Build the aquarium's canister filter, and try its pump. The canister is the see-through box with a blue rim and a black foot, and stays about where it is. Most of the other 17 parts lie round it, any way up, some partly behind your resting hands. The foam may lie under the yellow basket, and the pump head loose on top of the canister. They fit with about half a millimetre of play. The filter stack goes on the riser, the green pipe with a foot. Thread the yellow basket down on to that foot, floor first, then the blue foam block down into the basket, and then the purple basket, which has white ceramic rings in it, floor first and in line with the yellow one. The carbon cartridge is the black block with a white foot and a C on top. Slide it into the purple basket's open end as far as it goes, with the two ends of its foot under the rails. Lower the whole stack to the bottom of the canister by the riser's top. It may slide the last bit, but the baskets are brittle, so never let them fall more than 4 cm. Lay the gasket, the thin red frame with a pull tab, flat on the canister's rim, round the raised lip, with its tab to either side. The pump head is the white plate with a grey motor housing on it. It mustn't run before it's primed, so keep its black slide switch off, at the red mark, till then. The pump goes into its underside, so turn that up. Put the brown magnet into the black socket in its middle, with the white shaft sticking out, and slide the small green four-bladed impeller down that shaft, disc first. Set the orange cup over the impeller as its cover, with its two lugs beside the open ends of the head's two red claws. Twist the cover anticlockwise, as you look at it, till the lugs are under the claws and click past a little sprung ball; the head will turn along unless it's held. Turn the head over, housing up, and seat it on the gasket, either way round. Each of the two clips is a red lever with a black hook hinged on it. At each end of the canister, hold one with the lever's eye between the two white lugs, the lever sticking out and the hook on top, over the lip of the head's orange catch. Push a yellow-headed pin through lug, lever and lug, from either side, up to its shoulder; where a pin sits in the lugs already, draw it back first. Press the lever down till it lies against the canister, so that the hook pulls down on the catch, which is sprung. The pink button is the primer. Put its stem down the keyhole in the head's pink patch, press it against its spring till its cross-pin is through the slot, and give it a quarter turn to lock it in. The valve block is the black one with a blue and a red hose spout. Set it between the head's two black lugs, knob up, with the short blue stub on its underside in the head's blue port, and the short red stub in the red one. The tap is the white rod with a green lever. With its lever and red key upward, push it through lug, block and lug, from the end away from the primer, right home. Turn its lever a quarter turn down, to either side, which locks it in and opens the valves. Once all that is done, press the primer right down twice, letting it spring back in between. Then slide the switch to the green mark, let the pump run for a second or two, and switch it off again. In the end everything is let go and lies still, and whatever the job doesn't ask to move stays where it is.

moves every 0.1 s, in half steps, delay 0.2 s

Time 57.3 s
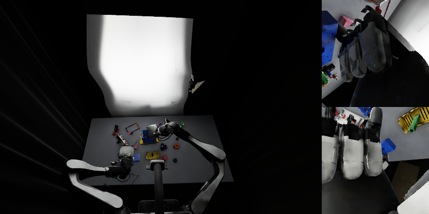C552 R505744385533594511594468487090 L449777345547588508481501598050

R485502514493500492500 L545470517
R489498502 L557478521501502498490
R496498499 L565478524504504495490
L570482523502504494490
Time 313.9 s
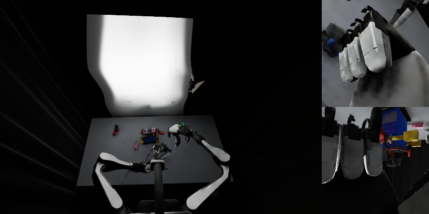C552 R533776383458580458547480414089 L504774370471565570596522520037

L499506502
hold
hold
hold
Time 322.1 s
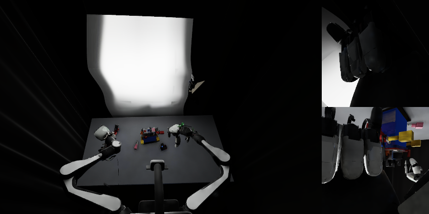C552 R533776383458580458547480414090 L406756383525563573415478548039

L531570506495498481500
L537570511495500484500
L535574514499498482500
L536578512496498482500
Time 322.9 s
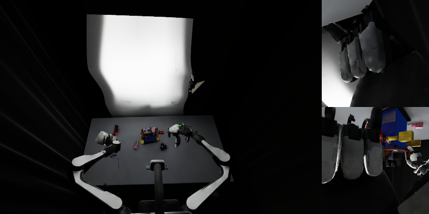C552 R533776383458580458547480414090 L403776387525556579405498532039

L540538513496510495500
L538534509496508495500
L537532508498508496500
L537532508498508496500
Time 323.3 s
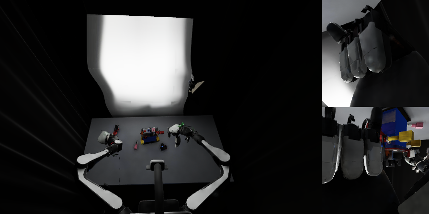C552 R533776383458580458547480414090 L405781389525557578405498532039

L538532506496508495500
L537530508496508495500
L535524504496508495500
L534520501498510496500
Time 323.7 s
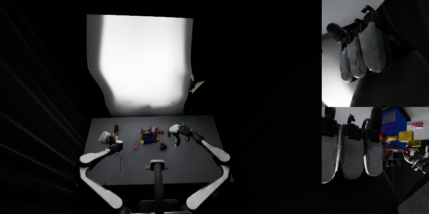C552 R533776383458580458547480414090 L405784391525557579405498531040

L533518500498510496500
L533518500496508495500
L533516500496508495500
L533516500498508496500
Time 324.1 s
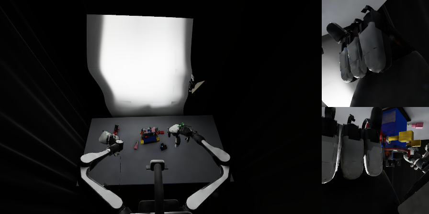C552 R533776383458580458547480414090 L405785391525557579405498532040

L526514499498506496500
L516508499
L506504499
hold
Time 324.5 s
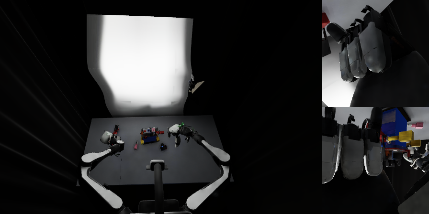C552 R533776383458580458547480414090 L409786392528557577406500534040

hold
L491506518498500499496
L478512539
L475516546
L479518541500500500500
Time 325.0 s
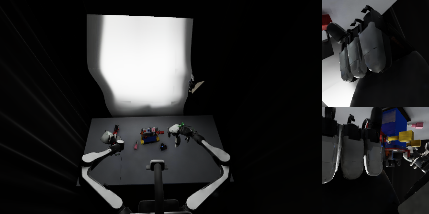C552 R533776383458580458547480414090 L408788393529558576406501535040

L486520532
L492518527498500499500
L493514520
L499512514
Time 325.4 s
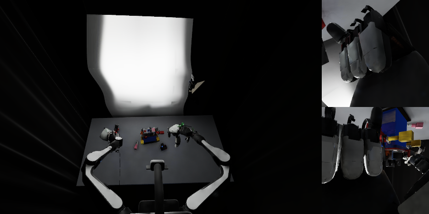C552 R533776383458580458547480414090 L404790400529558576406501535040

L503514510
L506516509
L506516509
L506514509
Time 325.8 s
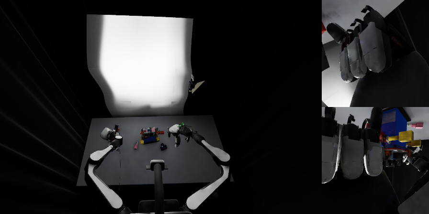C552 R533776383458580458547480414090 L404793403529558576406501535040

L504512505
L503506502498500499462
L500502500498500499462
L497500500500498500475
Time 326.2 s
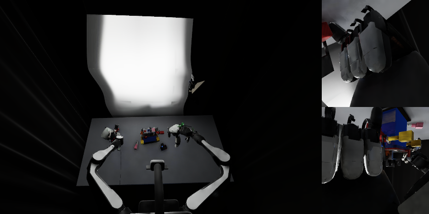C552 R533776383458580458547480414090 L405795404530558576406502535027

L497500500500498500481
L500500500500500500481
L500500500500500500481
hold
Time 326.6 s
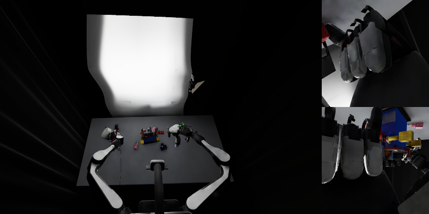C552 R533776383458580458547480414090 L404795405529558576406502535023

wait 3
R500480500504498498500 L506478499500502500490
R499460502509496494500 L508456499500504500490
R493434502515492494500 L520444497504514498490
R490414503520490493500 L528446493507524498490
R490408503523488493500 L532458484507530498490
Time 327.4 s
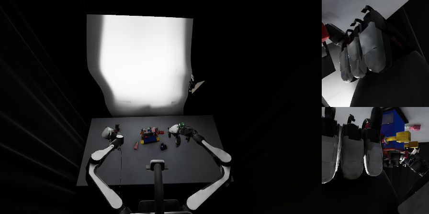C552 R533773382462583458548479415090 L407792404532559574407502538023

R490408503524488491500 L539464479505532496490
R492436501516492495500 L524476485503522500490
R488440503520492490500 L526478485503524500490
R483438502524492485500 L540476483505530496490
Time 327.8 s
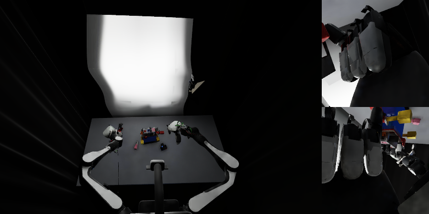C552 R532759383470590467552486416090 L415785401547555569416503554023

R461440505532486484500 L549470479505536496490
R444450505532484484500 L553470477505538496490
R436470502532482481500 L553470477505538496490
R429478501532480481500 L551470476507538498490
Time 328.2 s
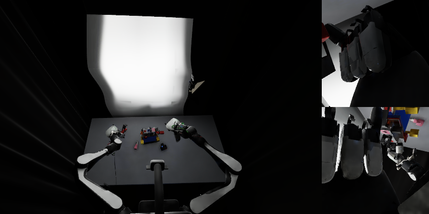C552 R530749385484597483555494416090 L425780398563552558431503572023

R426484499532480481500 L550470477507538498490
R425486496530480480500 L551470479507538498490
R427490497529480479500 L551470479505538496490
R428494496529482479500 L551472479504538498490
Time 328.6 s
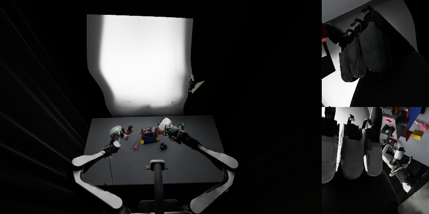C552 R520745386496600502561504421090 L435776394576548544449502586023

R427494497530482480500 L550476477503536500490
R426494494529480479500 L549476479506534499490
R428494496529482479500 L548486489503524500490
R430494500527484481500 L547494498503514502490
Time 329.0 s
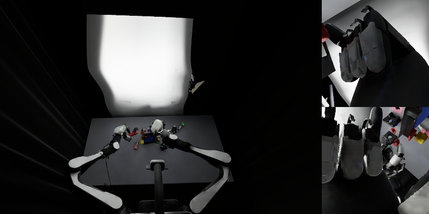C552 R507742388510596525571511431090 L447771389587544523474501597023

R430496500529484479500 L533496503
R428496498529484479500 L520498500
R431496498527484481500 L506498499
R440498497525486484500
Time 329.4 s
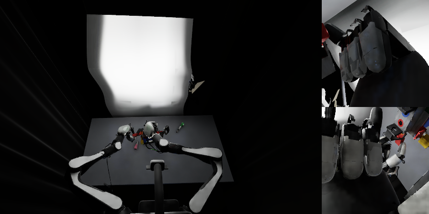C552 R496740388519588543578513439090 L452770389587545518480500598023

R457500497517490488500
R465504496517490488500
R470504500520490487500
R476506499517492488500
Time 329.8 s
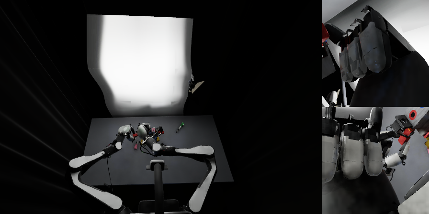C552 R487739389523578558584514448090 L452771389587545518480500598023

R480514497518492486500
R482514497522490484500
R488516496517490488500
R494520495514492488500
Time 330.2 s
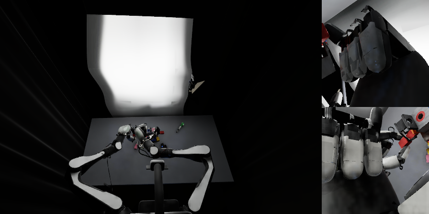C552 R483739389526566570588513455090 L452770389587545518480500598023

R498518496518490486500
R500520497517490488500
R500516497509494492500
R501510498
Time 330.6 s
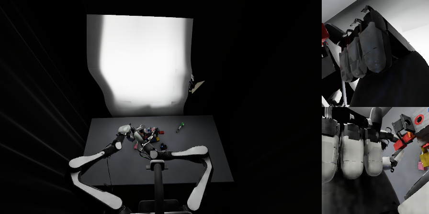C552 R482741389526554580592511462090 L452770389587545518480500598023

hold
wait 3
L498504499
L496508495503500502490
L496508495
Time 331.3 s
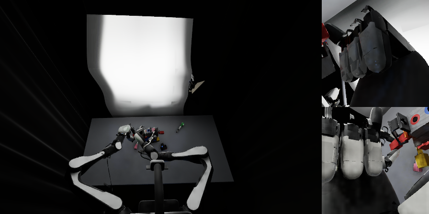C552 R482743388526552581593510464090 L452770389587545518480500598023

L497506498
L497506498
L497506498
L497506498
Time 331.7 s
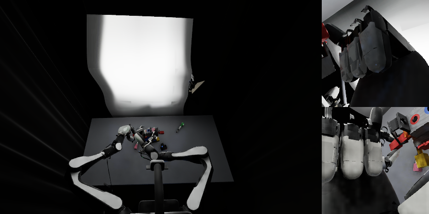C552 R482743388527552581593510464090 L452770389587545519480498598023

L496504499
L497504500
hold
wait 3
L498498503500504500490
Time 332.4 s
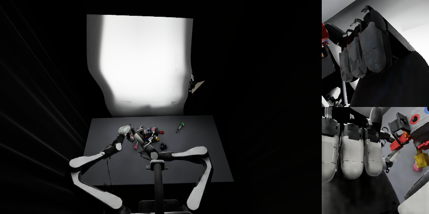C552 R482743388526552581593510464090 L453771388587545519480498598023

L495496506500508500490
L495498504499512502490
L494502501498516503490
L496500502499510502490
L495500504
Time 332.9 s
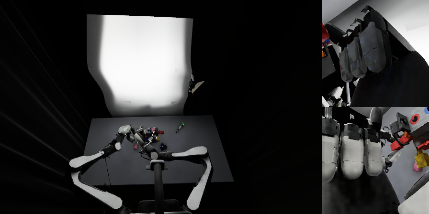C552 R482743388527552581593510464090 L453771388589545511488499599023

L498498503
hold
hold
hold
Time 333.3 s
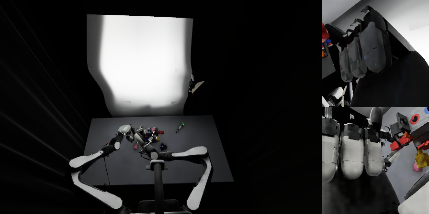C552 R482743388527552581593510464090 L452771388588546510489499599023

L499502502
L500508500499498502490
L500510500
L503506500
L502504501
L499504502
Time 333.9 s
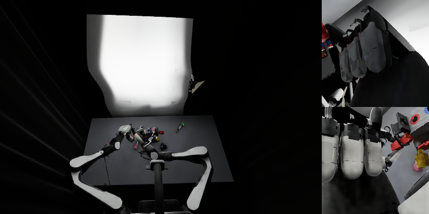C552 R482743388526552581593510464090 L452772389588547510489500599023

L500506500
L500506500
hold
hold
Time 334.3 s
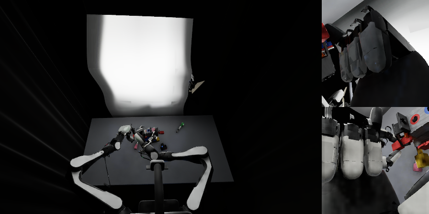C552 R482743388526552581593510464090 L452773389588546510489500599023

hold
hold
R502486501500498500460
R503474502500494497460
R501488498494486488460
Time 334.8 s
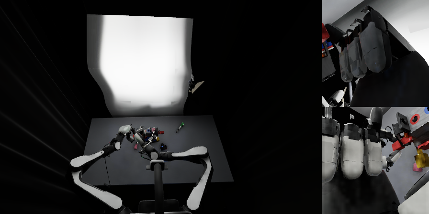C552 R482743388526551582593509464083 L452773389588546510489500599023

R503500500490480480473
R500514493485474481484
R497514488484472485494
R490508483486468489500
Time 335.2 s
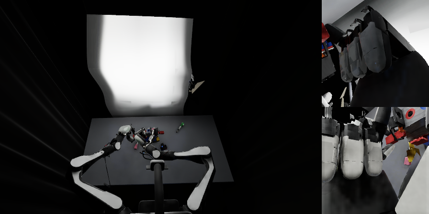C552 R482745387524553581597496474043 L452773389588546510488500599023

R486506479486466495500
R482508474487464500500
R482512471486464505500
R479512471487466510500
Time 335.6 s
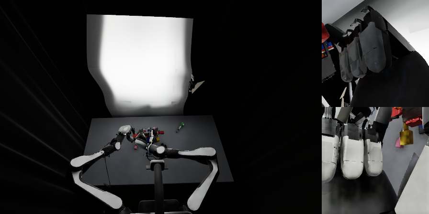C552 R479749382510560579599486498040 L452773389588546510488500599023

R476510472489466514500
R481508478491472521500
R485506481488478529500
R490506493492484527500
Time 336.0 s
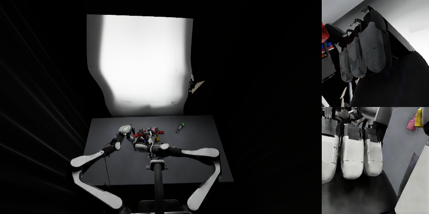C552 R472751375483565574597496526040 L452773389588546510488500599023

R492510501495490524500
R497540508492496514500
R500564507491500506500
R498576503492500497500
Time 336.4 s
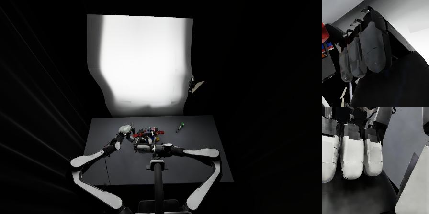C552 R471752374468564570594511533040 L452773389588546510488500599023

R496568499492500494500
R496556499494500495500
R496544499495500496500
R497536500
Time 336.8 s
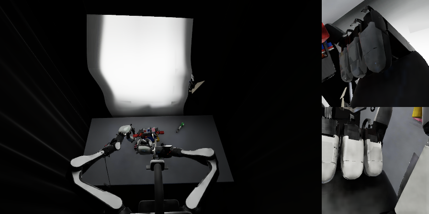C552 R471765375469568566594511532040 L452773389588546510488500599023

R496526502
R495522504
R495518506
R495516506
